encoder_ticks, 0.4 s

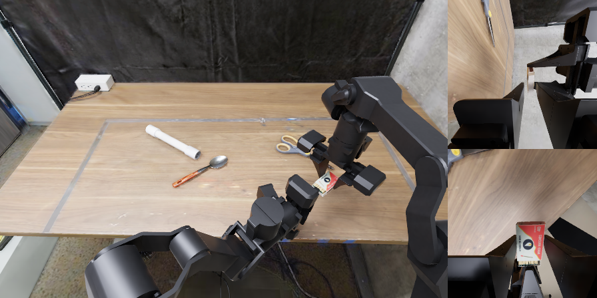R joints 4 117 111 -86 0 56, 380 -221 140, -3 0 -100, -78 -63 3, 32. L joints -51 120 55 62 0 -90, 345 -179 133, 63 -78 -5, 2 -4 100, 17. Camera 23 19 632, 68 2 -73, 2 -100 -2
2098,3380,3307,1075,2048,2680,32,1465,3413,2674,2755,2046,1027,17

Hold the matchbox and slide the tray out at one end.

2098,3380,3307,1075,2048,2680,25,1465,3399,2650,2768,2047,1028,18
